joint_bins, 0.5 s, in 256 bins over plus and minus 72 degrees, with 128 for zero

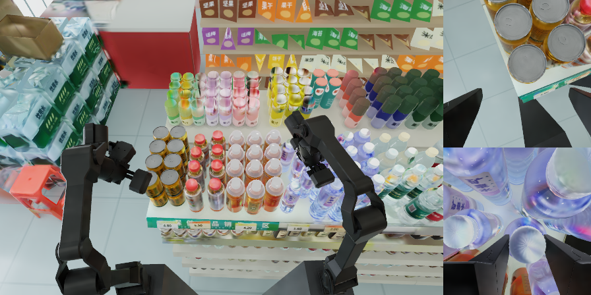R joints 16 105 101 -88 19 91, 329 -274 183, 6 -32 -94, -96 -26 3, 30. L joints 7 80 90 -82 12 29, 276 311 251, 32 -17 -93, -41 -91 2, 86. Camera -99 26 943, 57 1 -82, -2 -100 -2

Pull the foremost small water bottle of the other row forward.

133 117 115 129 128 133 0 128 128 128 128 128 128 254
